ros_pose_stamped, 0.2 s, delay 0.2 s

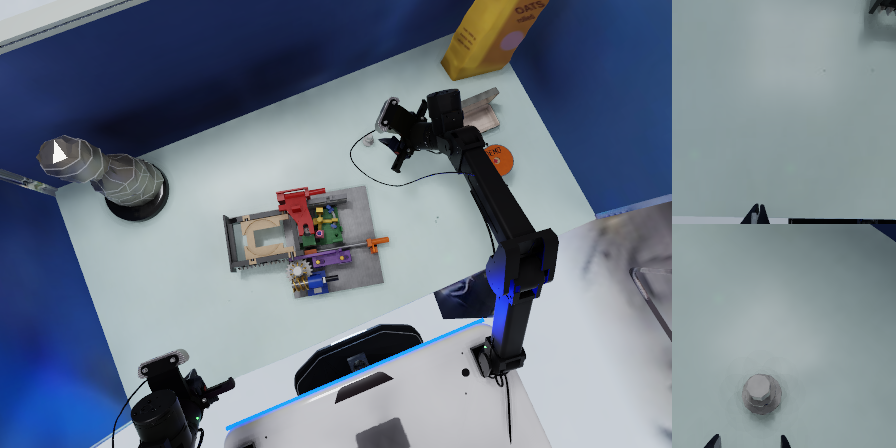R 562 -270 80, 50 48 -72, 68 -73 -1, 25. L 231 273 194, 47 -1 -88, -1 -100 0, 0. Camera 284 -35 968, 14 -6 -99, -37 -93 0
right_pose: {position: {x: 0.5619, y: -0.2699, z: 0.0797}, orientation: {x: -0.864, y: -0.337, z: -0.347, w: 0.142}}
right_gripper: {position: 0.0252}
left_pose: {position: {x: 0.2306, y: 0.2726, z: 0.1944}, orientation: {x: 0.971, y: -0.005, z: 0.241, w: 0.003}}
left_gripper: {position: 0.0000}

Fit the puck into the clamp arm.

right_pose: {position: {x: 0.5713, y: -0.2608, z: 0.0652}, orientation: {x: -0.865, y: -0.332, z: -0.348, w: 0.144}}
right_gripper: {position: 0.0261}
left_pose: {position: {x: 0.2303, y: 0.2731, z: 0.1936}, orientation: {x: 0.971, y: -0.004, z: 0.240, w: 0.001}}
